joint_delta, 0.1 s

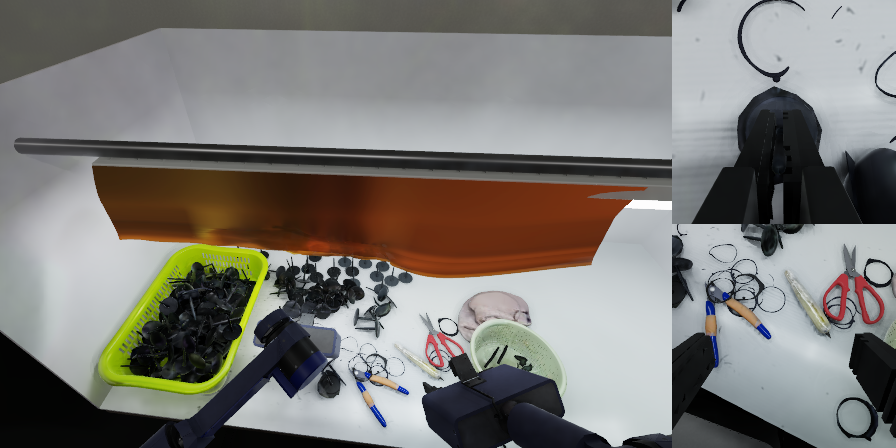R joints -64 99 77 -140 -4 93 -12, 520 -181 158, 61 20 -77, 32 -95 0, 58. L joints 18 110 -46 -66 -1 85 -39, 653 57 36, 39 -11 -91, -17 -98 5, 3. Base. Camera 292 -1 698, 76 0 -65, -1 -100 0

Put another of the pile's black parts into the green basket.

R500500500500500500500499 L502499501497503500499497
